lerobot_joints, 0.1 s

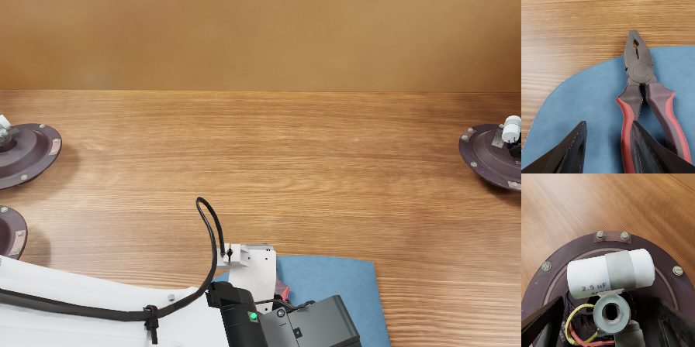R joints -36 155 147 -79 -45 -85, 490 -458 88, 44 55 -71, 77 -63 -2, 72. L joints -70 95 41 -26 -39 -67, 191 29 49, 64 8 -76, 4 -100 -7, 37. Camera 1 -1 531, 67 3 -74, 3 -100 -1
{"right_j1.pos": -36.1, "right_j2.pos": 155.1, "right_j3.pos": 146.7, "right_j4.pos": -79.2, "right_j5.pos": -45.0, "right_j6.pos": -85.3, "right_grip.pos": 77, "left_j1.pos": -70.4, "left_j2.pos": 94.7, "left_j3.pos": 41.0, "left_j4.pos": -26.2, "left_j5.pos": -39.3, "left_j6.pos": -67.2, "left_grip.pos": 40}

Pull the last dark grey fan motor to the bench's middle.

{"right_j1.pos": -36.1, "right_j2.pos": 155.1, "right_j3.pos": 146.7, "right_j4.pos": -79.2, "right_j5.pos": -45.0, "right_j6.pos": -85.3, "right_grip.pos": 77, "left_j1.pos": -72.1, "left_j2.pos": 95.1, "left_j3.pos": 42.3, "left_j4.pos": -25.6, "left_j5.pos": -40.3, "left_j6.pos": -69.9, "left_grip.pos": 39}
